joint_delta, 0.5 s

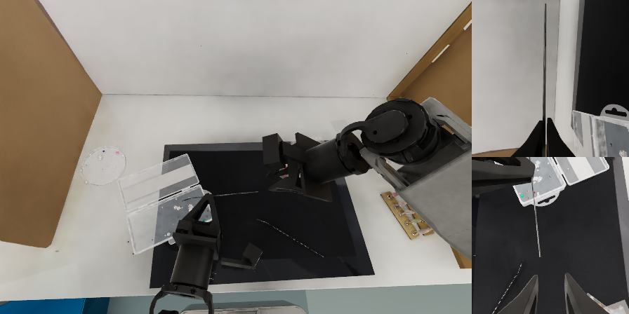R joints -15 -33 38 111 19 -42 69, 447 -16 123, 5 54 -84, 100 -3 4, 23. L joints -18 36 -38 -115 -64 34 -6, 421 105 95, 97 -18 -18, -19 -2 -98, 4. Camera 297 84 508, 46 -7 -88, -3 -100 6

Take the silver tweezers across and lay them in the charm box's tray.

R767504317588438532325501 L498548569404605530797496
